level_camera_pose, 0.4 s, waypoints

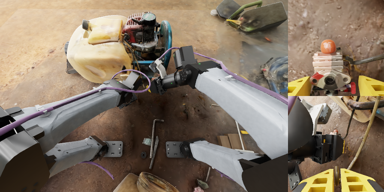R 24 395 217, -79 60 9, 48 53 70, 4. L -103 514 197, -15 95 28, 82 -4 57, 52. Camera 557, 0 92 39, 100 0 0
R506599304421560509548553570004 L474629299485595528582496557052

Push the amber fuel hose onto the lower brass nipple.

R506599304421560509548553570000 L474616300495585553596490525041
